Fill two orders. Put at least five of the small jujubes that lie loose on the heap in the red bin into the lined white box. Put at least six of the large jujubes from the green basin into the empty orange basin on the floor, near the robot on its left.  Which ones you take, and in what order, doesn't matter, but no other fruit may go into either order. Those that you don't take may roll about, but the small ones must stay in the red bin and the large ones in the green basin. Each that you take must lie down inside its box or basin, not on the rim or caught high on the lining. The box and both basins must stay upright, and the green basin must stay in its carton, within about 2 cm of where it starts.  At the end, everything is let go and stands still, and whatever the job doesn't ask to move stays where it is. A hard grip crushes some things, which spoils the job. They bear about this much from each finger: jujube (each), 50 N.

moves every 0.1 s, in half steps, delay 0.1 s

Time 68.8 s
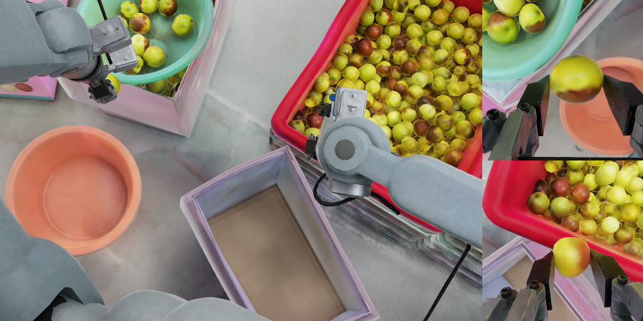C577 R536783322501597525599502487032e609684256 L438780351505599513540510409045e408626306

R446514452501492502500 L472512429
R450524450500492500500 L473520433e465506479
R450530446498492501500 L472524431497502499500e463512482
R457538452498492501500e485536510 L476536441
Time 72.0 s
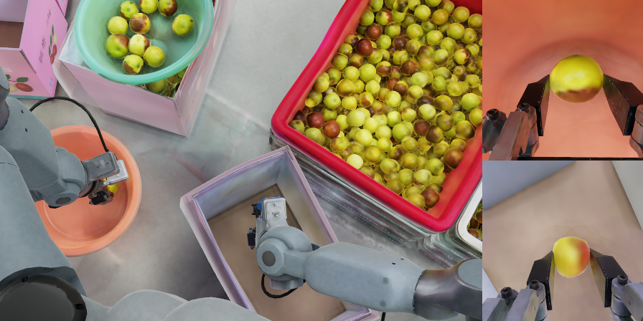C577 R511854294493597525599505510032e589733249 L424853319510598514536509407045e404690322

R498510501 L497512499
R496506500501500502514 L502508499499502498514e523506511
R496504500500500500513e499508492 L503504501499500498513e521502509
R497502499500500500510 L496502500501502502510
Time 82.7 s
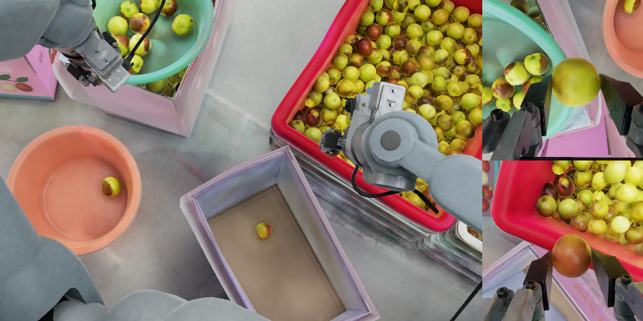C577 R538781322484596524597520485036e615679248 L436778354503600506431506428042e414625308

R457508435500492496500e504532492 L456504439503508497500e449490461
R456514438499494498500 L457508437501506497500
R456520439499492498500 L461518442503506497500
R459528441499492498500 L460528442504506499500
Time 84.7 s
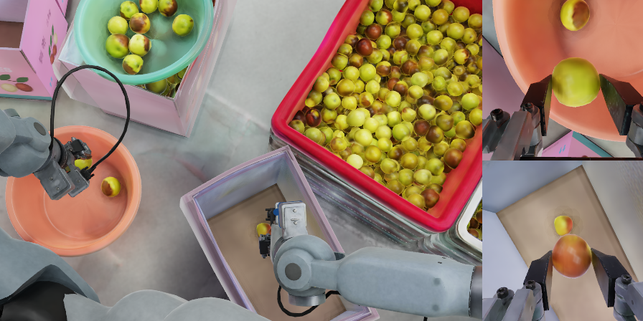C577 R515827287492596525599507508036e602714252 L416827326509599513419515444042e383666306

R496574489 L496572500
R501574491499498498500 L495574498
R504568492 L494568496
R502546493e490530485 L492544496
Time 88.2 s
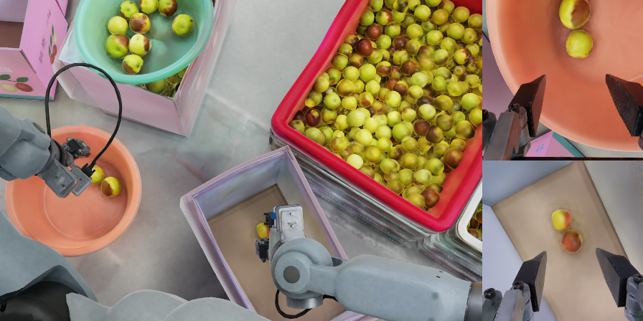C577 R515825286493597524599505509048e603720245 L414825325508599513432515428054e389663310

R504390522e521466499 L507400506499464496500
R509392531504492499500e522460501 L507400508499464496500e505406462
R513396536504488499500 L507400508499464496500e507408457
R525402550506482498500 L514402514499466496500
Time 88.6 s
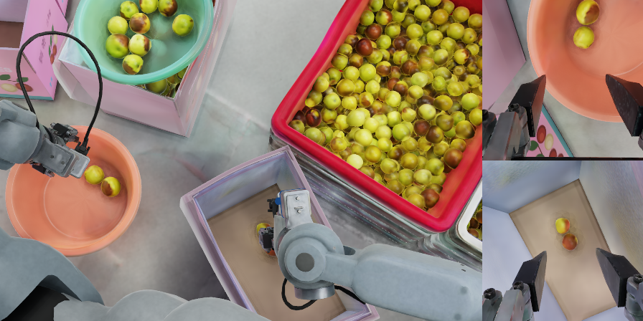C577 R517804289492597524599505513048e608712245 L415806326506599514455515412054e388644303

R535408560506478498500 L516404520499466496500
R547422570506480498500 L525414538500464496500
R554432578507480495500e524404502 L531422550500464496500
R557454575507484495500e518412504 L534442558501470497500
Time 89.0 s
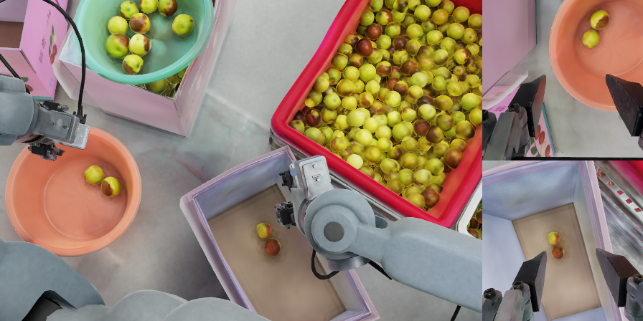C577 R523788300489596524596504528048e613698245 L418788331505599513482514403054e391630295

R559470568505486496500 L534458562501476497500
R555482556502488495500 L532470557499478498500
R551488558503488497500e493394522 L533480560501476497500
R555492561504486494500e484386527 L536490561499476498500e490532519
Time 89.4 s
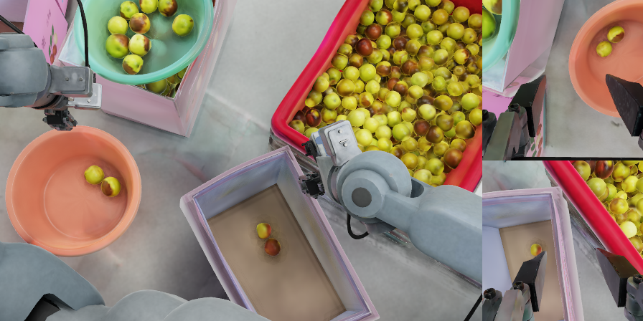C577 R532782312487596525592502539048e616683246 L424780342504599514501514401054e391629294

R563496560504488492500 L532494558499478498500
R558506559502488495500 L534500562501476497500
R554516559502486495500e482458520 L533508560499474498500
R552518555502488495500e479464523 L532512558499478498500e542512551
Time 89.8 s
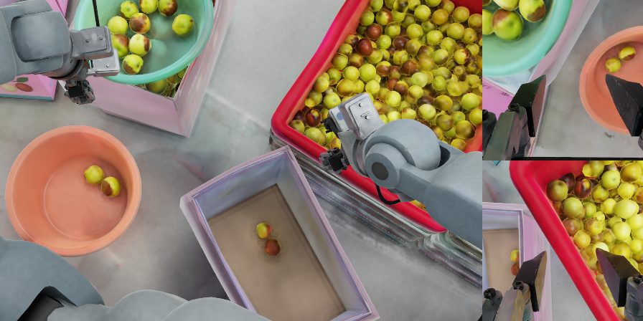C577 R541783323486596526587500549048e613669250 L431779353503599513520512403054e391635299

R550526554503488497500 L530516559499478498500e556506554
R549536552503488497500 L526524559500476500500
R545540545501490497500e473492531 L524526553499476498500
R538548539501488497500e465488538 L526530552499476498500e561516550
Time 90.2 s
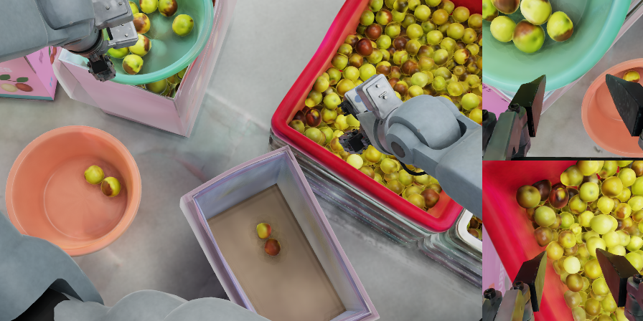C577 R549789333484595526581498558048e609666254 L437783364503599513537511408054e399639309

R541552542502486495500 L527534556499476498500e575514553
R539554537502488495500 L522534554500478500500
R523532521501494497500 L509522531501488502500
R516528515501496497500e473496525 L508520523499494503500e547506523
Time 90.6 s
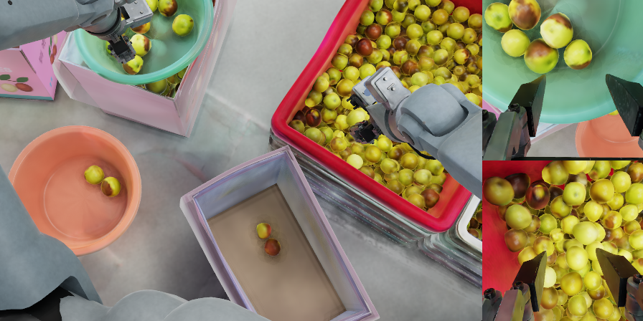C577 R555798339484595526575495566048e604667261 L442788374502599512552509415054e410643317

R514530520501494497500e471496530 L513522523498492501500e557504526
R520532518500494496500 L507524525500492500500
R519526516501496497500 L502522518500494500500
R510522511500496500500 L506518517500496500500e536508517
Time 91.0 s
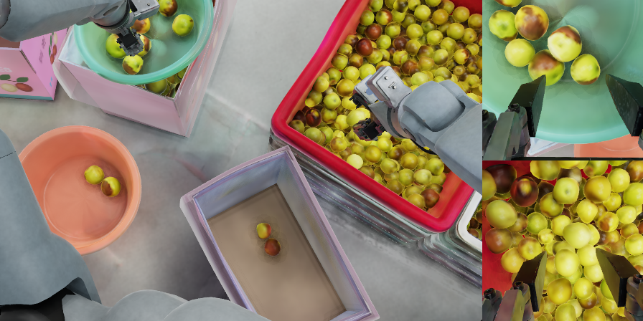C577 R557804343484595526573494569048e600668265 L444792378502599512556509418054e418645322

R509516512 L510512515500496500500e542502514
R507508508 L500506506
R505508507 L497508503
R503510508 L501510504
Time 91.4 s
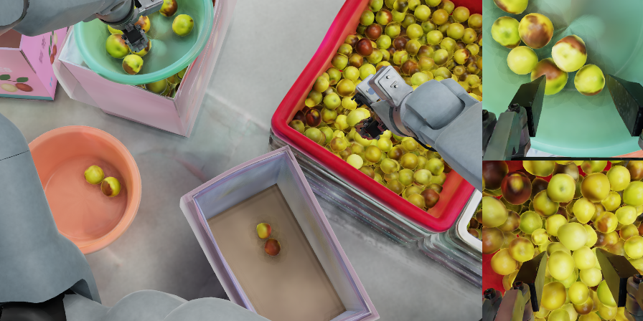C577 R558807344483595526572494570048e599670266 L446794381501599512558509419054e423646324

R505510507 L504510505e529502509
R505510507 L507510506e533502509
R505510507 L500510506
R502508506 L497510503
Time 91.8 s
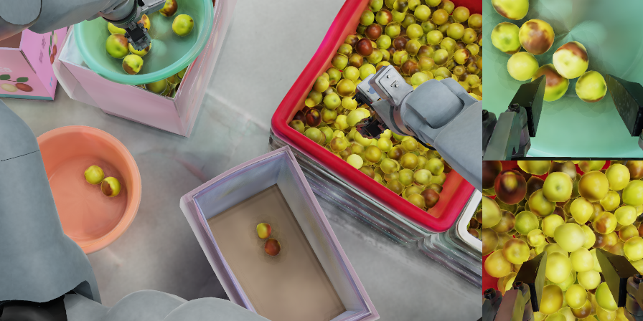C577 R559809345483595526572494570048e598672267 L447796383502599512558509419054e427646325

R501502504 L500504500
hold
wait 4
R500510504 L502514499
R496522508 L503528501
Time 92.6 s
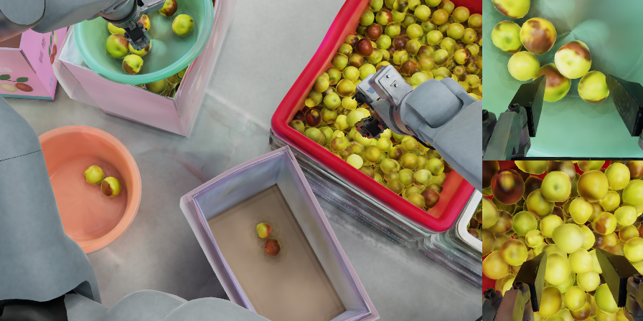C577 R559810346483595526572494570048e597673268 L446797383502599512558509419054e428648326

R493538509 L499548503
R491546510 L498558507
R493540509 L498552505
R496532506e496538501 L498540507
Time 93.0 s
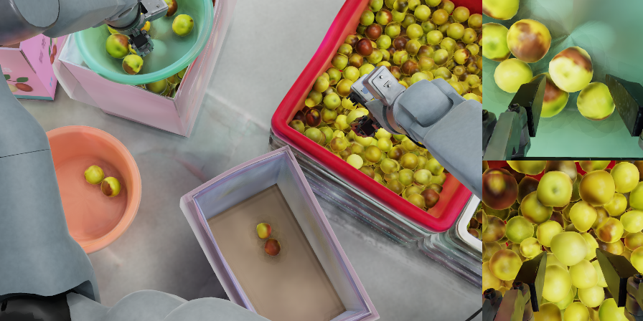C577 R558816348483595526571494570048e595678270 L447806383502599512558508419054e430654328

R498524507e501532497 L498528507
R496520506 L498522505
R499510503500500500494 L497512503500500500494
R498504501502498499494 L499504503500500500494
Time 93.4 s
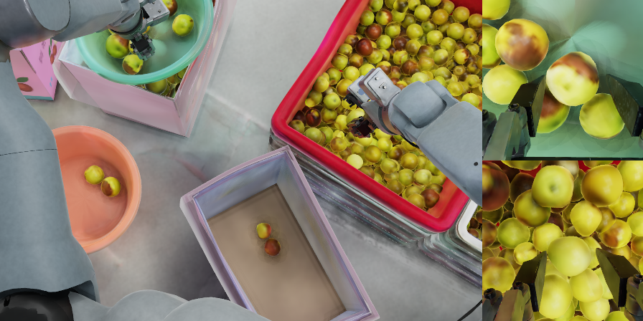C577 R557821349483595526571494570047e594684270 L447811384502599512558508419053e431659330

R498500501502500499488 L501500502500500500488
R500500500500500500488 L500500500500500500488
R502500499500500500488 L500502500500500500488
R502500499500500500488 L501502497500500500488
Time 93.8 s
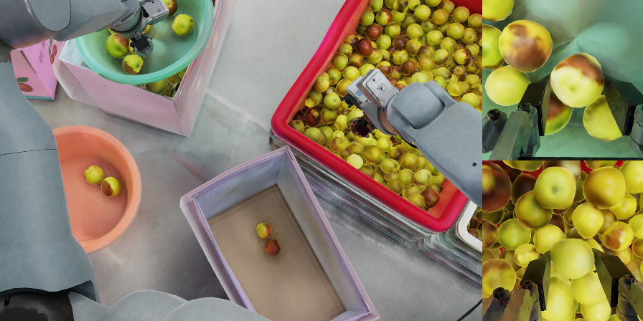C577 R557821349483595526571493570039e594684270 L446811385502599512558509419044e431660330

R502500499500500500494 L501502497500500500494
R500500500500500500494 L501502497500500500494
R502482495500500500494 L500482496500500500494
R507462489500500500504 L500462494500500500504
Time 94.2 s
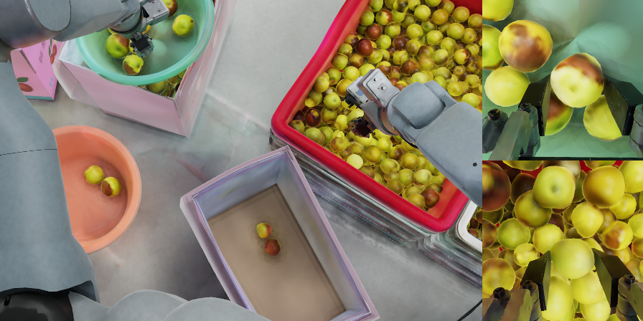C577 R557821348483595526571493570039e595683270 L447811384502599512558509419044e431658329

R514434486 L496430495
R513416483 L494412496
R508430486 L497428497
R501454491e516468481 L497452499
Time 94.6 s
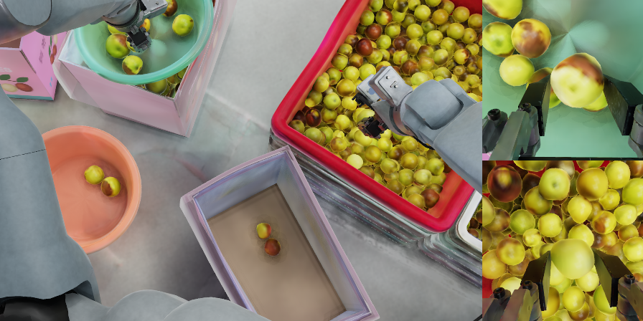C577 R560809345484595526571493570039e599674266 L447799383502599512558509419044e428649326

R497482492 L492478496
R499492498 L494490500
L492498503
L492498503
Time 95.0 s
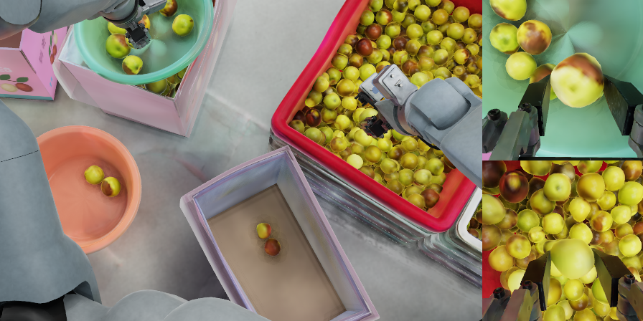C577 R560805344483595526571493570039e601671264 L448795382502599512558508419044e427645325

L492498503
L492498503
L495498504
L497498503
hold
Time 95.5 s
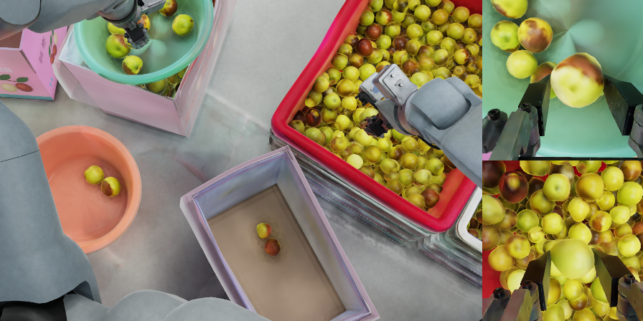C577 R560805344483595526571493570039e601670264 L447794382502599512558509419044e427645324

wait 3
R494484489498502501500 L492488490
R490468478 L483478478
R482450468497502499500 L475470462
R477444460497504497500e500438487 L470468454
R471444462e492430490 L471468451e481454471
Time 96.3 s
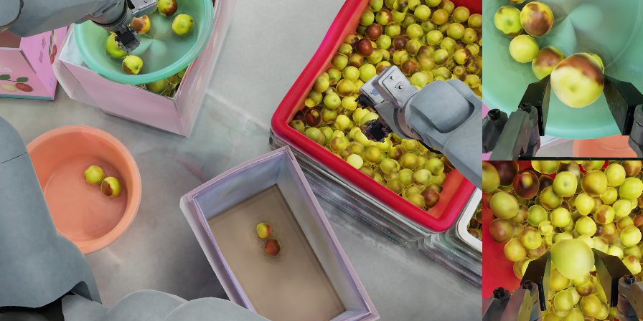C577 R558798339485596525573494568039e603665261 L442790377501599512558509419044e423640321

R474450454497502497500 L470470449500500500500e484456470
R474454448495504498500 L465472447
R470454449497502497500 L467476446501500502500
R466460449497502499500e480438492 L467482444
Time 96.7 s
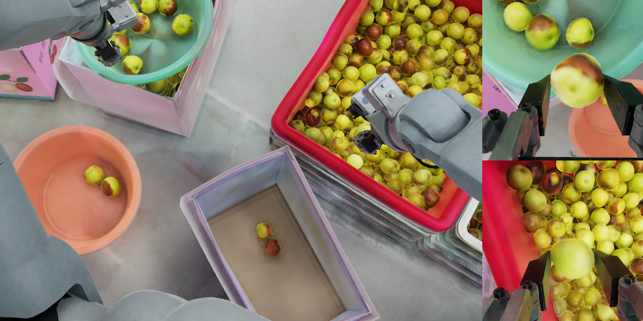C577 R554788330487597523575494566039e603653258 L435784368500599513558510419044e418632315

R461468442496502500500e471434498 L468486442
R471472440496502495500 L466488442
R468482437497504497500 L468492442500500500500
R461490434497502497500e477462500 L466496442
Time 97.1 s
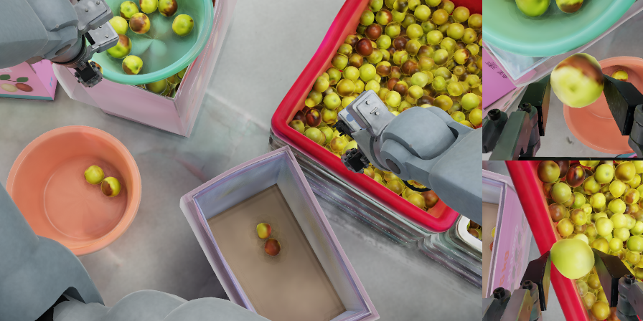C577 R547781320489597521576494564039e599643257 L428781357499599513558511419044e412626308

R461494434496502500500e468460505 L465500440498500501500
R466500436495502498500 L466508442
R469508435497504497500 L466514442501500502500e464502477
R461512434497502497500 L465518440e463504480
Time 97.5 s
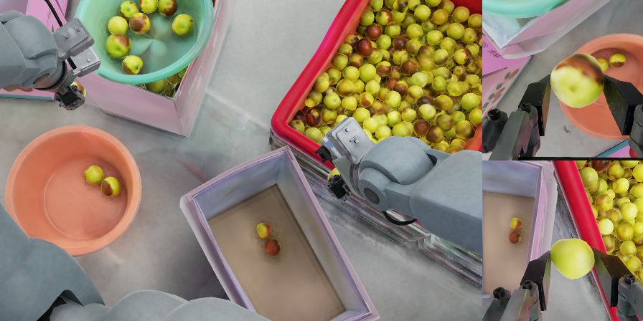C577 R540780307491598519578495562039e595638257 L420781347498599514557512419044e408624303

R461520434495502498500 L473528444
R460528438496502500500 L473536450
R464532439496502500500 L471540451498498501500
R465538440495502498500 L474546454
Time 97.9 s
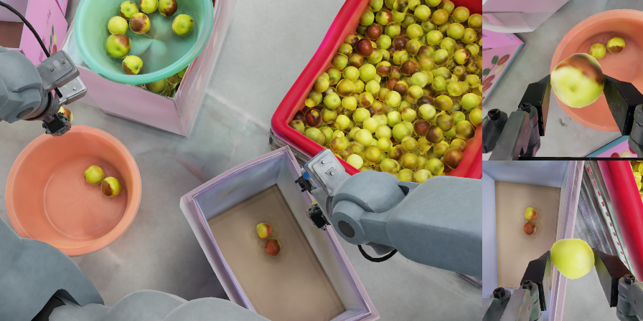C577 R533784296494598518580494560039e593641261 L414787337497599514558513419044e402627302

R466544442495504498500e507564530 L479552461501500502500
R468546443494504500500e517580523 L479556461
R470554447494504502500 L482558464e464554511
R473562457 L485562471e460562508
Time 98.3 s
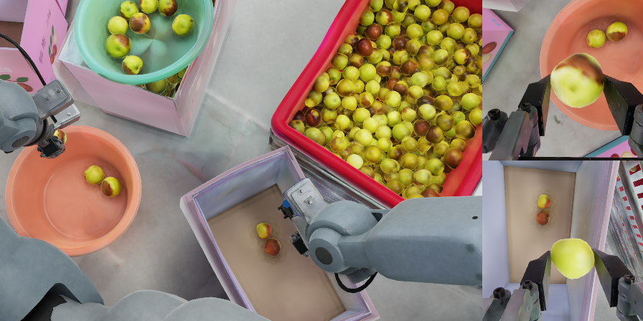C577 R528791286496599515581494559039e593650266 L409796331496599515557514419044e398633304

R478564459496502500500e511598517 L486562480
R486568467e524610506 L489562483501500502500
R484572474 L491564486
R487572475 L493564486
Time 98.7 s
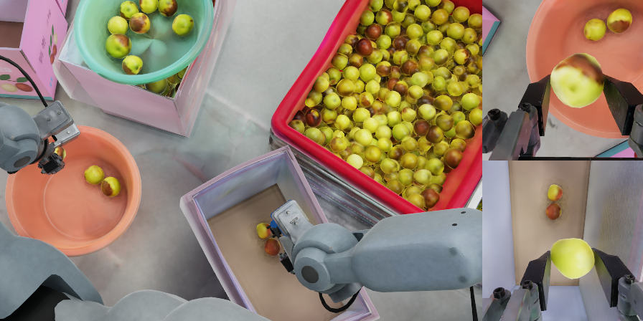C577 R523805279496599514582495558039e595669269 L406810326495599515557515419044e390647306

R493574481e508596493 L492566490499500503500
R496576484e517604483 L493568494
R494574483 L498566494e461578482
R493574488 L496566495e468576484
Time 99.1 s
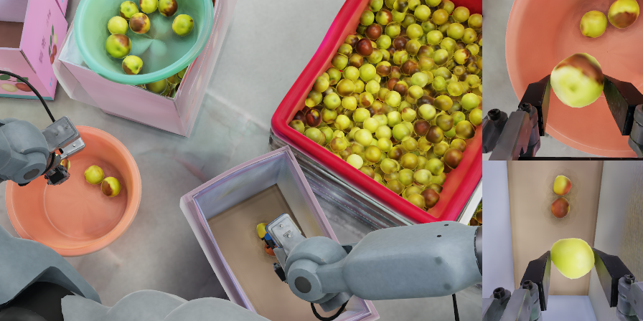C577 R522819276496599514582495558039e596687268 L405823323494599514557515419044e384662306

R497578492e499580481 L497568497503498501500
R501576491e505584473 L498566501
R500576489 L500568496
R498574494 L499568496
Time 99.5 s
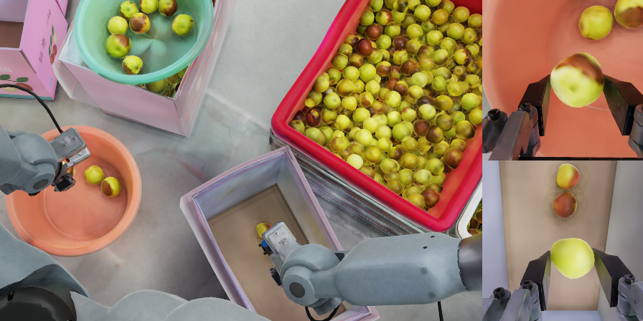C577 R521833275496599514582495558039e595701266 L404836323494599516557516420044e384675307

R500570496 L497562497
R503548497e500548477 L497540497
R501538497e505546473 L498532501
R499536496 L501530502e537524525
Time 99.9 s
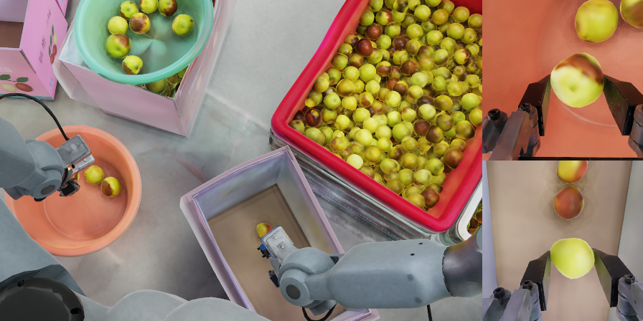C577 R521845275496599514581495558039e593710263 L404846323493599515557516420044e391683314

R499534496 L502528499e540522528
R499528498 L499522498
R499524498 L496520495
R499518498e501522485 L501514497
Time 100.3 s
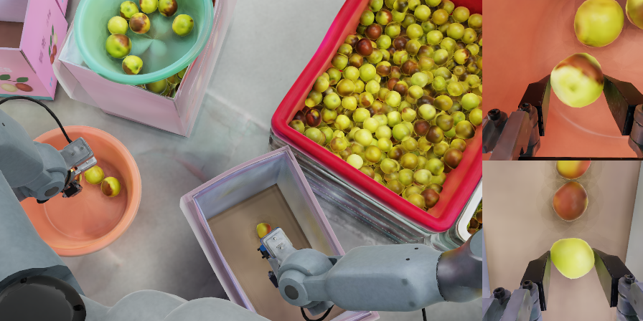C577 R521850275496599514582495557039e593714261 L404851323493599516557517420044e397687318

R499514496e503522484 L504510500e528508517
R499514496 L506512500e533508520
R499514498 L502512499
R499514498 L499512496
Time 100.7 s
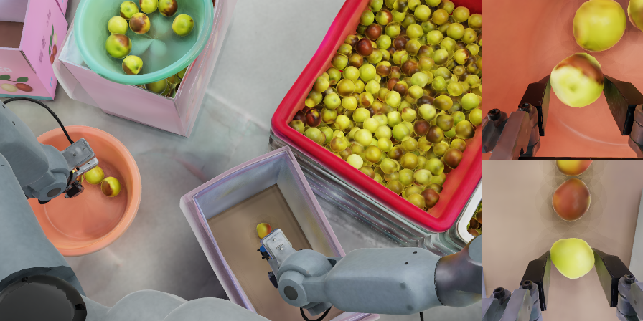C577 R521853274496599514582495557039e593717259 L404853323493598516557517420044e401689320

R497514497 L500512496
R497510497500500500514 L506508500499500498514e521506511
R499506496500500500513 L506504500499500498513e519502510
R499504498500500500510 L502500499500500500510
